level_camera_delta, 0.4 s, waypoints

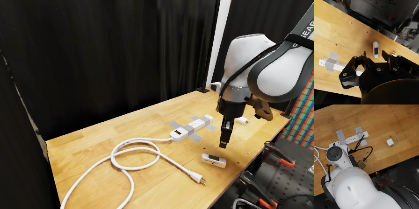R 251 365 444, 3 100 -1, -44 1 -90, 63. Camera 460, 1 45 89, 100 -3 0

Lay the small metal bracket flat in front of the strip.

R471542484501492503501
